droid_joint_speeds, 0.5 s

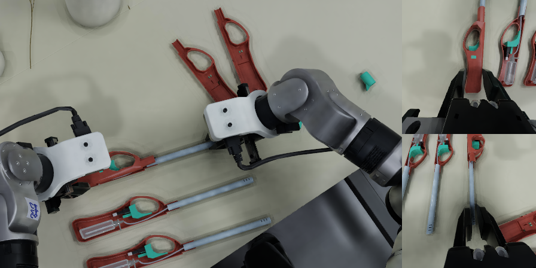R joints -37 -51 25 9 16 20 62, 294 -122 10, 19 68 -71, 97 -26 0, 8. L joints -84 31 -63 50 -7 6 -77, 350 61 27, -7 -34 -94, -97 23 -1, 29. Camera 157 -11 827, 19 -12 -97, -54 -84 0

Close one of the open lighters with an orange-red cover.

[0.01, 0.00, 0.00, -0.01, 0.00, -0.01, -0.01, 0.97, -0.05, 0.01, -0.18, 0.03, -0.17, -0.03, 0.06, 0.79]
